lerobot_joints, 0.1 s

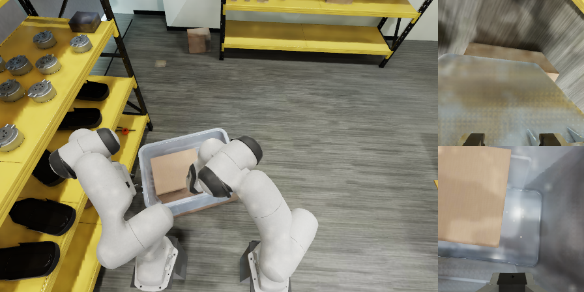R joints 52 42 -11 -130 25 182 38, 434 53 377, 21 2 -98, 44 -89 8, 0. L joints 40 53 -2 -120 -82 143 45, 393 489 286, 41 -46 -79, 84 52 14, 42. Camera -164 -13 1559, 55 1 -84, 5 -100 2
{"right_j1.pos": 52.0, "right_j2.pos": 42.2, "right_j3.pos": -10.6, "right_j4.pos": -130.3, "right_j5.pos": 25.1, "right_j6.pos": 181.6, "right_j7.pos": 38.0, "right_grip.pos": 0, "left_j1.pos": 40.5, "left_j2.pos": 52.9, "left_j3.pos": -1.8, "left_j4.pos": -119.6, "left_j5.pos": -82.2, "left_j6.pos": 142.7, "left_j7.pos": 45.4, "left_grip.pos": 53}

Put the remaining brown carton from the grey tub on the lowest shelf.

{"right_j1.pos": 48.2, "right_j2.pos": 45.4, "right_j3.pos": -6.5, "right_j4.pos": -128.4, "right_j5.pos": 24.2, "right_j6.pos": 184.4, "right_j7.pos": 36.4, "right_grip.pos": 1, "left_j1.pos": 28.7, "left_j2.pos": 44.7, "left_j3.pos": 3.8, "left_j4.pos": -123.2, "left_j5.pos": -61.6, "left_j6.pos": 143.2, "left_j7.pos": 31.7, "left_grip.pos": 48}
